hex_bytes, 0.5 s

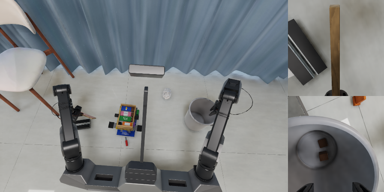R 504 998 430, -27 96 -8, -44 -19 -88, 46. L -472 1115 453, 19 94 30, 36 -35 87, 6. Camera 1284, 2 87 49, 100 -2 0

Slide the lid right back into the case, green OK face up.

8008008008008008008687189EF7D26BE877C45FFF
